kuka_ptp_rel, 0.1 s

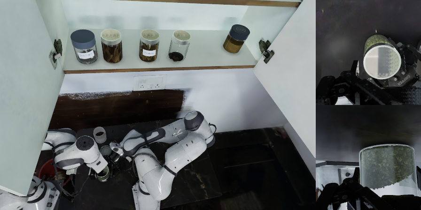R joints 114 -65 -129 -169 -33 153 -109, 84 -32 34, -62 63 -47, -72 -70 0, 80. L joints -74 -30 -1 -165 -1 135 14, 88 -12 171, 0 0 -100, 100 -1 0, 88. Camera -251 -199 1277, 57 -15 -81, -8 -99 12

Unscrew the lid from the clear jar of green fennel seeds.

R: PTP_REL {A1 0.00, A2 -0.01, A3 0.01, A4 0.01, A5 -0.07, A6 -0.02, A7 0.05}
R: GRIP(59.5)
L: PTP_REL {A1 -0.14, A2 0.80, A3 -0.19, A4 0.32, A5 -0.13, A6 0.48, A7 -0.23}
